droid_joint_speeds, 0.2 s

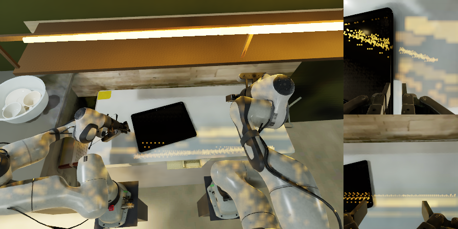R joints -6 -64 -7 -161 -1 125 -10, 350 -367 404, 48 1 -88, -1 -100 -2, 88. L joints 104 62 -72 -156 71 147 134, 385 256 67, 12 -47 -88, -21 85 -48, 22. Camera -172 -8 1152, 52 -3 -85, -6 -100 0

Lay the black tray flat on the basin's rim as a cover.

[0.00, 0.00, 0.00, 0.00, 0.00, 0.00, 0.00, 0.00, -0.46, 0.09, 0.41, 0.16, 0.49, 0.21, -0.40, 0.74]
